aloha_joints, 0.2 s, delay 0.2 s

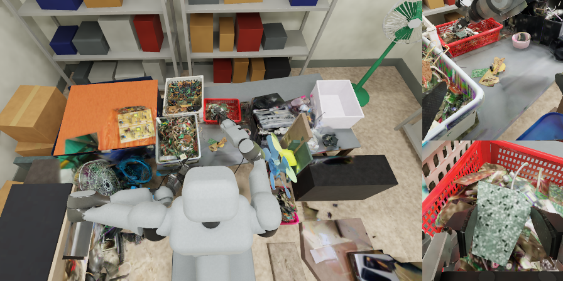R joints 12 88 -99 23 116 -1 2, 867 -47 97, 81 22 -55, 32 -94 10, 54. L joints 7 -16 79 -136 -53 -12 -37, 392 84 232, 79 -51 -35, -54 -84 0, 99. Camera -154 -2 1408, 51 0 -86, -2 -100 -1
[0.116, -0.274, 1.376, -2.366, -0.929, -0.215, -0.644, 0.99, 0.202, 1.527, -1.720, 0.401, 2.019, -0.021, 0.034, 0.54]

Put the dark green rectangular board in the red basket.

[0.116, -0.274, 1.376, -2.366, -0.929, -0.215, -0.644, 1.00, 0.140, 1.552, -1.716, 0.339, 2.012, 0.055, 0.034, 0.67]
